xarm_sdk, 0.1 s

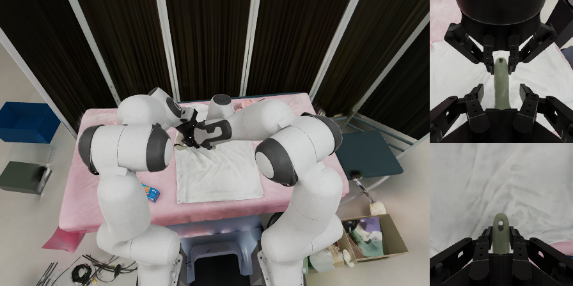R 484 29 136, 4 17 -99, -97 26 0, 27. L 497 80 152, -16 -54 -83, -96 27 1, 60. Camera -185 11 1142, 56 -1 -83, -3 -100 -1
right.set_servo_cartesian([483.8, 28.7, 135.7, 179.9, 9.8, -104.9])
right.set_gripper_position(266)
left.set_servo_cartesian([497.0, 79.5, 152.5, 179.1, -34.0, -105.1])
left.set_gripper_position(597)

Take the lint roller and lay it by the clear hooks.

right.set_gripper_position(1)
left.set_servo_cartesian([495.1, 77.5, 147.6, 180.1, -32.8, -105.2])
left.set_gripper_position(558)
